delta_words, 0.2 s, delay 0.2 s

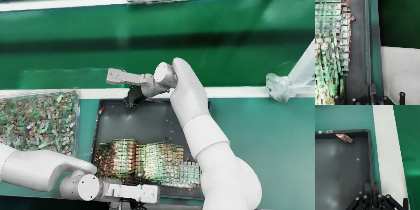R -223 836 351, -70 71 4, 5 -1 100, 3. L -136 829 27, 53 85 -4, -6 -1 -100, 3. Camera 858, -12 92 36, 99 13 0

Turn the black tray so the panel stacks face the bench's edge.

R left 2 down 3 near 2 tipaway 0 open 21 L right 2 down 2 away 5 tipaway 1 open 15
